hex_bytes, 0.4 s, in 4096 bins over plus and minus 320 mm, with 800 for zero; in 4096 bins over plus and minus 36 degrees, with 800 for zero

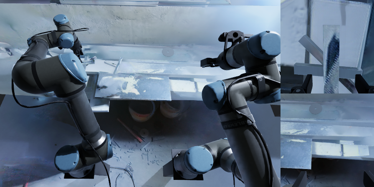R 328 598 462, -1 88 48, 100 1 1, 87. L -418 918 773, 4 100 -3, -4 3 100, 70. Camera 1033, 0 88 47, 100 0 0

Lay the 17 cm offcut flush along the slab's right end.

8008008008008008000007FC7F68567F7804806676
